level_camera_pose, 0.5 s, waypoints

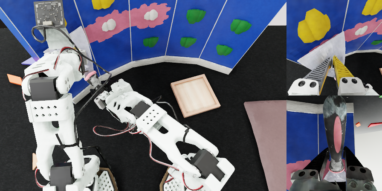R -100 423 211, -61 53 59, -70 -1 -72, 20. L -118 325 240, -7 62 78, 100 1 8, 0. Camera 573, 2 91 42, 100 -2 0
R475606303439553559430499428020 L470581310493562578600501508000

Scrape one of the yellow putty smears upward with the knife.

R474603304440556558430499428000 L465583314489560579599501513000
